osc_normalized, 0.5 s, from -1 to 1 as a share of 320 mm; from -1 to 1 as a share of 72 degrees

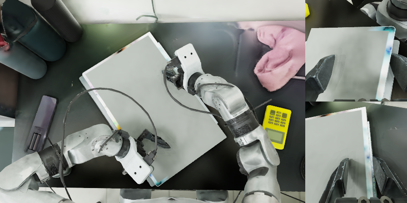R 373 2 26, 49 59 -64, 54 -78 -31, 37. L 128 37 46, -27 -68 -68, -73 61 -31, 82. Camera 154 -4 847, 15 6 -99, 1 -100 -6

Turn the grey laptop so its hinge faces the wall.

[-0.001, -0.001, -0.002, 0.000, 0.000, 0.000, 0.13, -0.001, 0.001, -0.001, 0.000, 0.000, 0.000, -0.99]
